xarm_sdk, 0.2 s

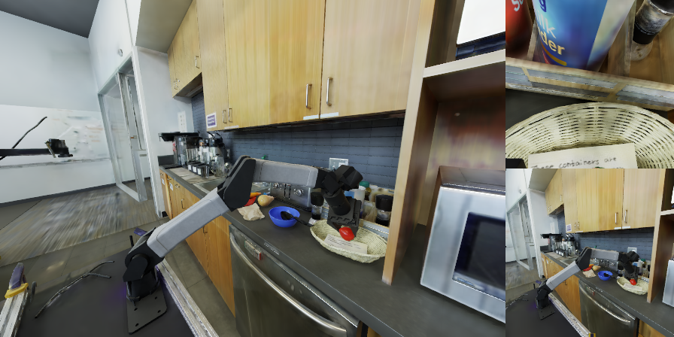R 571 -261 63, 66 -7 -75, 10 -98 19, 41. Camera 10 -450 397, 61 77 -19, 78 -63 -3
arm.set_servo_cartesian([571.1, -260.6, 63.0, 165.7, -39.6, 15.4])
arm.set_gripper_position(467)

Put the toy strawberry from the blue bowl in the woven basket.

arm.set_servo_cartesian([567.1, -260.9, 41.6, 167.5, -37.9, 13.7])
arm.set_gripper_position(297)
